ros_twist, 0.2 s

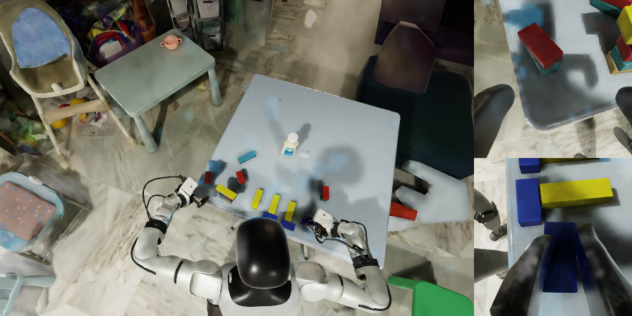R 196 -224 52, 39 61 -70, 85 -52 2, 26. L 337 194 59, 55 -52 -65, -69 -73 0, 77. Camera -37 54 1019, 47 -1 -88, -3 -100 0

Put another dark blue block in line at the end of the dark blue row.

right_twist: {linear: {x: -0.036, y: 0.022, z: -0.022}, angular: {x: 0.02, y: 0.02, z: 0.36}}
right_gripper: {position: 0.000}
left_twist: {linear: {x: 0.000, y: 0.000, z: 0.000}, angular: {x: 0.00, y: 0.00, z: 0.00}}
left_gripper: {position: 0.078}
